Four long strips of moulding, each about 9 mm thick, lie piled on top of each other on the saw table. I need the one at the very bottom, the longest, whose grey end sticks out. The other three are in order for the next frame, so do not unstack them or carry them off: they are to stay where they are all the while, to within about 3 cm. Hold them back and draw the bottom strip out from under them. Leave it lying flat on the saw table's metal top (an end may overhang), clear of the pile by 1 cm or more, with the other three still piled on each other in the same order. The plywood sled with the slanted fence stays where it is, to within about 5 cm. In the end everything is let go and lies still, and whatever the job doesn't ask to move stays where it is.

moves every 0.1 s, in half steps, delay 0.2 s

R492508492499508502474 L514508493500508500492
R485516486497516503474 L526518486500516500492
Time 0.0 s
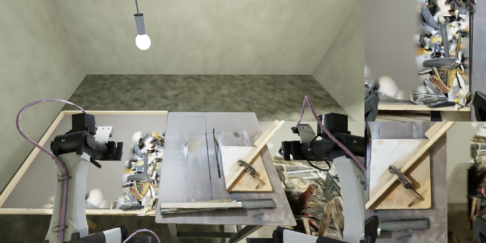C547 R608643341503587549600498498090 L427647343498589545600502501090

R474526475497528505486 L549530478502530499500
R468526465498540506500 L565534472505540497500
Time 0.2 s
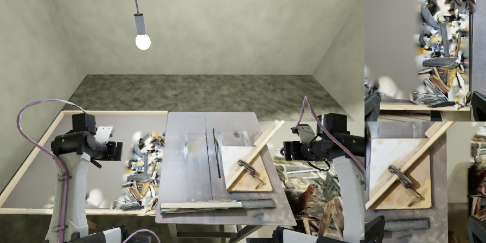C547 R607645341503588547600499496065 L428649342499590543600502499082

R477518469501538504500 L557522478509536498500
R483520469501544504500 L561522481509538496500
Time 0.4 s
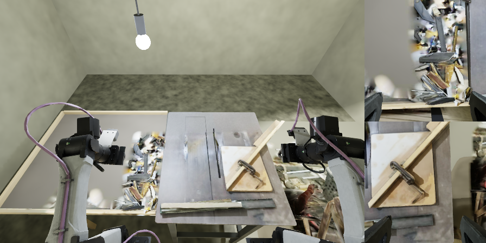C547 R603649338504589545600500491064 L432653339503591542600501491082

R483526471498550506500 L563526481509540496500
R484526473498542506500 L556524484507536496500
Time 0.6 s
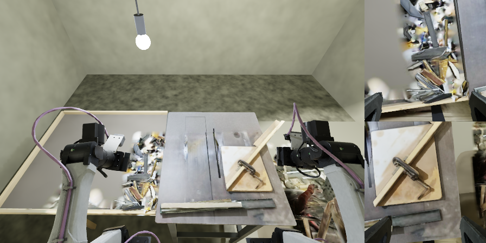C547 R601650336507590544598501483064 L436655337507590543598501482082

R485528471498546506500 L560526483507538496500
R488532468498550506500 L565528482510540494500
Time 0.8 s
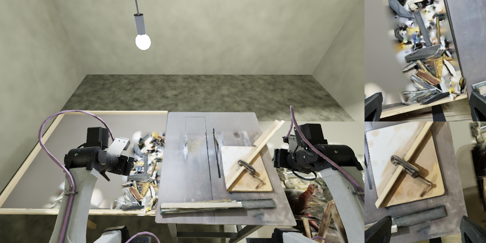C547 R597653334509591541597502475064 L441658334512590541596500472082

R487528470499544504500 L560526483507536496500
R488532468497546503500 L561526481508538494500
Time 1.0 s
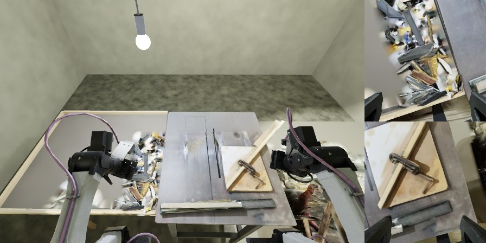C547 R596656332511591539594503465064 L446661333516590541593500463082

R490536466497550503500 L565528482510540494500
R492532469497544503500 L556526484508534494500
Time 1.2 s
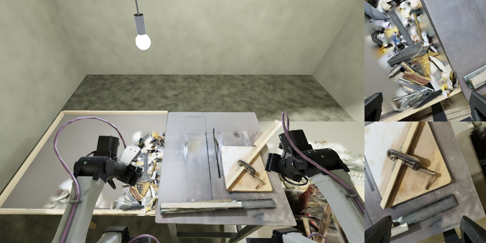C547 R593659330513592537590504457064 L450664331520590540589500455082

R494536467497546503500 L561528481508536494500
R494538467497550503500 L565528482508538494500
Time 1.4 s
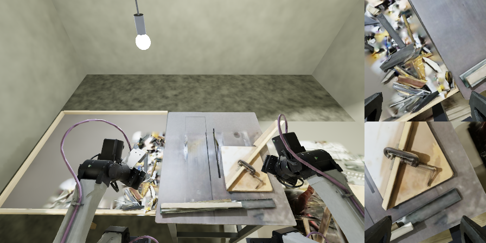C547 R591663328515593533586505449064 L455668328525589537584499446082

R495536470498544501500 L556526484508534494500
R495538470498546501500 L560528483506536493500
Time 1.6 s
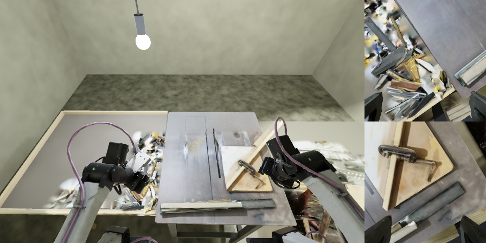C547 R590666326516594531581505441064 L459670327529589536579499439082

R495544470495548503500 L565530482508538492500
R498540475496542501500 L558526484508534494500
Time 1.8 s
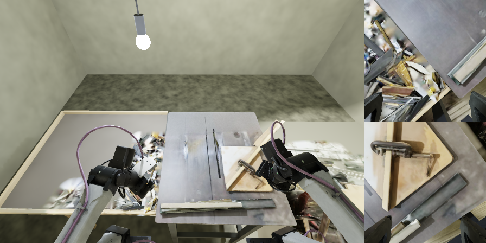C547 R588669324518594528575506434064 L463673325532589533574499432082

R498544477496544501500 L563530481506538491500
R495548480495546503500 L566530484508538492500
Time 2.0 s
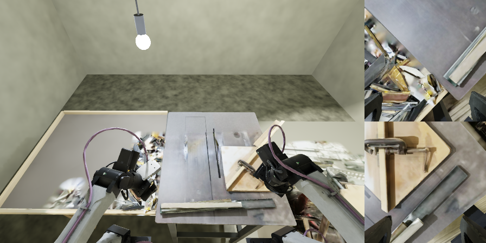C547 R587673322519595524568505426064 L468677322536589529566498425082

R497542481496540501500 L557526486506534491500
R496546483496542501500 L562532483504536491500
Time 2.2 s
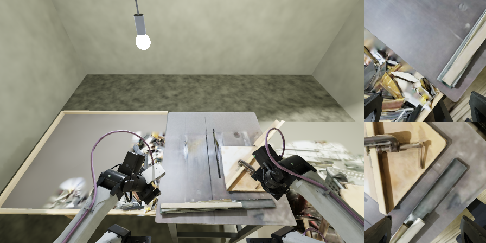C547 R586677321520596521560505420064 L472680321539588527559499419082

R494550482497544503500 L566534484504538491500
R496544483497538503500 L557532486504534493500
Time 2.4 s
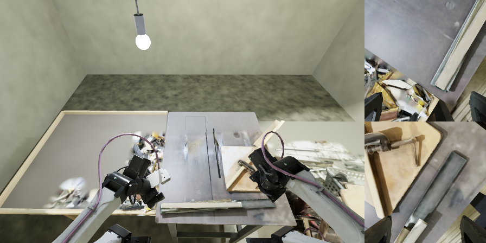C547 R585680320521596518552504415064 L476682319542588524552499414082

R494548482495540505500 L562534483504538491500
R494552484494544507500 L566536486507540489500
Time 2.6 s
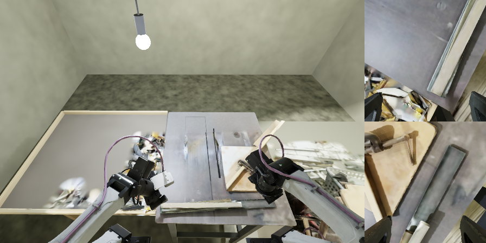C547 R585685319522597514544503410064 L481687317544588519543498410082

R496548483495538505500 L559532486504534491500
R496550483495538505500 L562534485504536491500
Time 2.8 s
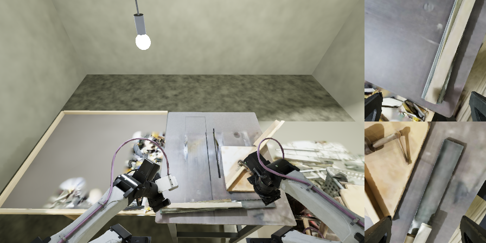C547 R584689318521597512535503406064 L484690316546587516535498406082

R497546487495536505500 L561530489505534489500
R499546487493536504500 L559532486504534491500
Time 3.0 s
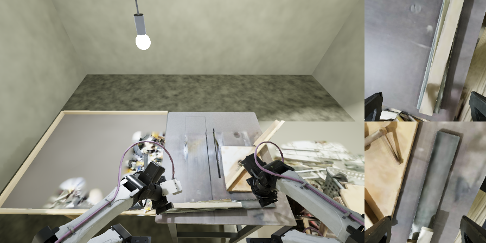C547 R584693317521597508527503404064 L488693315548587512527498404082

R501532490495526503500 L544520491504526491500
R503526490498520501500 L537514493504518491500
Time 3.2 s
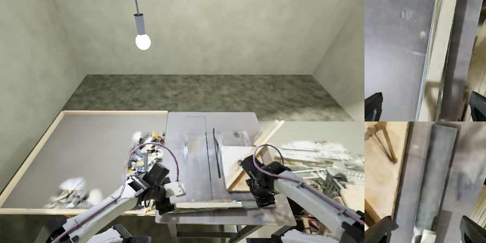C547 R583697317520598505519501402064 L493697313549587508518498402082

R504522491498514501500 L534512495503514490500
R507524487494512498500 L532518490500512494500
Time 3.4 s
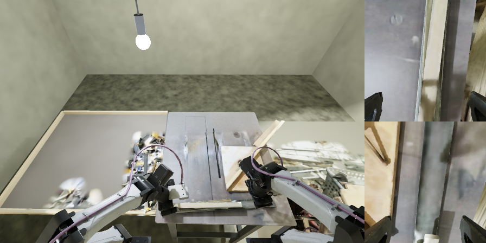C547 R582699317519598505514502401064 L495698313550586507514500401082

R507522487494510498500 L527518491499510496500
R507518487494508498500 L525512492500508494500
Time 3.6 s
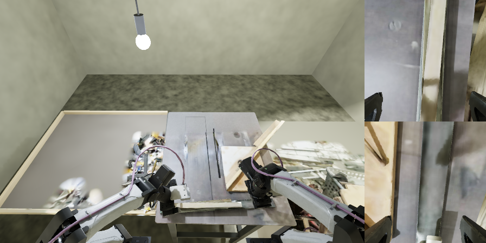C547 R582701317518598504511502401064 L497699313551586506511500401082

R509516488494508498500 L522510493500506494500
R509514488495508497500 L520512493499506496500
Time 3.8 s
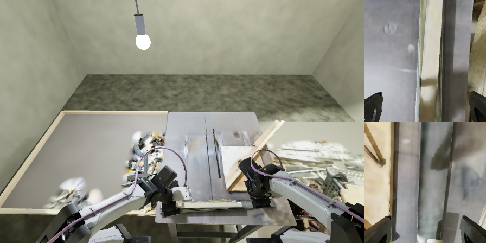C547 R582702317517598504510502401064 L499701312551586505509500400082

R510516486493508496500 L519514490499506498500
R510514484493506496500 L517512492497506497500
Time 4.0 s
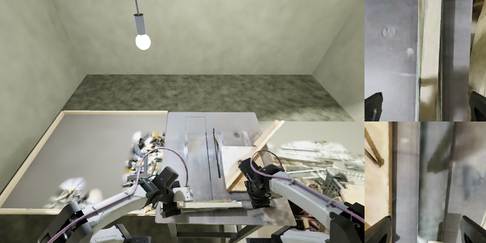C547 R582703317517598504509502400064 L500701312552585505508501400082

R510510486493504496500 L512508495
R510506486495504497500 L507506496
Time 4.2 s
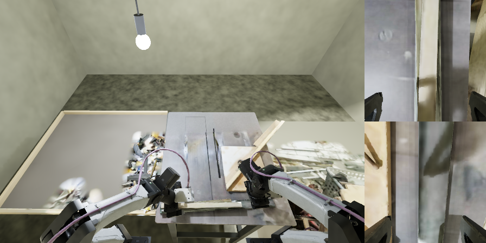C547 R582704317517598503507502400064 L501702312552585504506501400082

R510502486495504497500 L505502495
R510502484493504496500 L504502493
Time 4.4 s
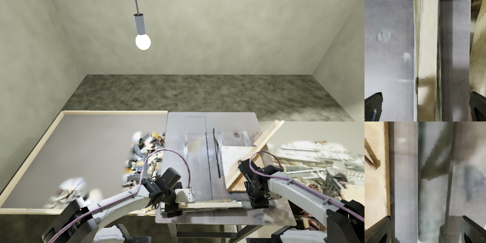C547 R582705317517598504507502400064 L502703312552585504506501400082

R510502484493504496500 L504502493
R510502484493502496500 L504502493
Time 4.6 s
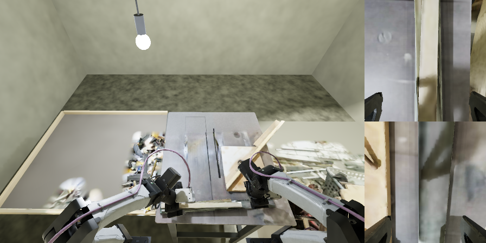C547 R582705317517599504507502400064 L502703312552585504506501400082

R510500484493502496500 L504502493
R511502482493502496500 L504502493
R511502482493502496500 L504502493
R513500483493502494500 L504502493
R512500485493502494500 L502502494
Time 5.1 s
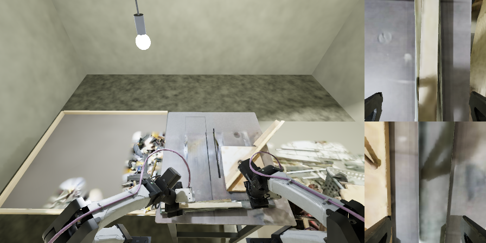C547 R582705317516599504507502400064 L502703312553585504506501400082

R512500485493502494500 L502502494
R512500485493502494500
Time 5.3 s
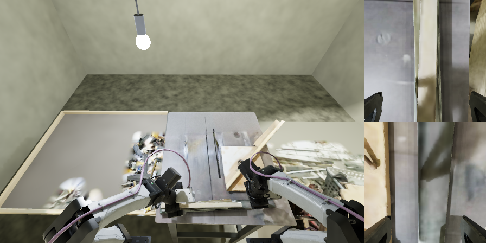C547 R582705317516599504507502400064 L502703311553585503505500400082

R512500485493502494500
R512500485493502494500
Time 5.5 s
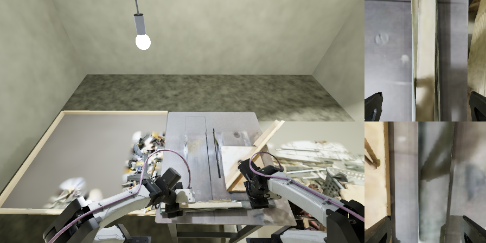C547 R582705317516599504507502400064 L502703311553585502505500400082

R512500485493502494500
R510500486493502496500
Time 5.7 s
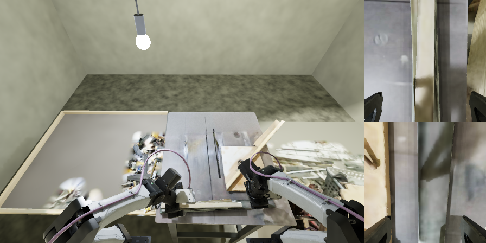C547 R582705317517599503506502400064 L502703311553585502505500400082

R509500490495502497500
R508500492
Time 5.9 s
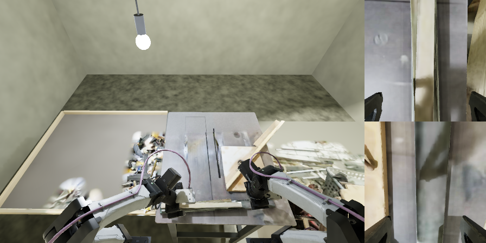C547 R582705316517598502506501400064 L502703311553585502505499400082

R506500493
R506500493
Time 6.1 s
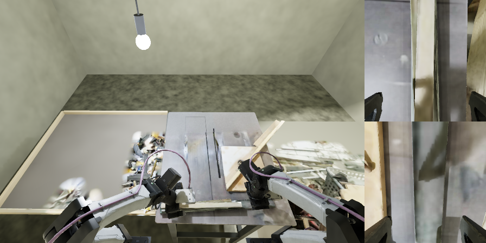C547 R582705316517598501506500400064 L502703311553585502505499400082

R505500495
R506500493
R506500493
R505500495
R506504493 L502506501
R506508493 L504510501
R506512493 L504514501
R505514497 L506514502
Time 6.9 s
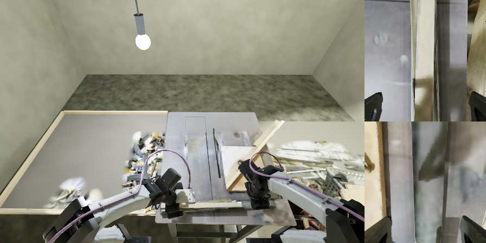C547 R583706315518598501506500400064 L502704311553585502505499400082

R502514501 L507514504
R501512504 L509512504
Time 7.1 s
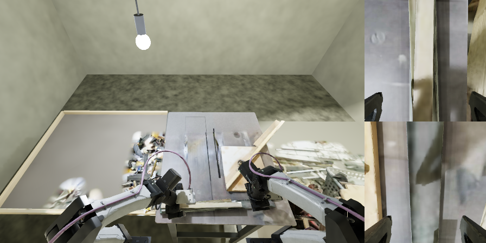C547 R583707314518598499506498400064 L502705311553585501505499400082

R501514504 L509512504
R501514504 L509512504
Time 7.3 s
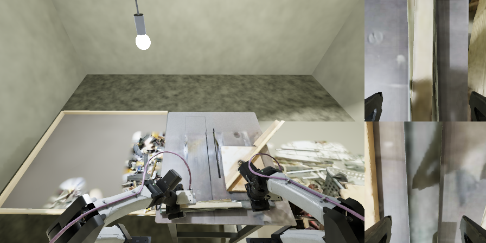C547 R583708314518598499505498400064 L503706310553585501505498400082

R501514502 L509512506
R501514504 L509514506
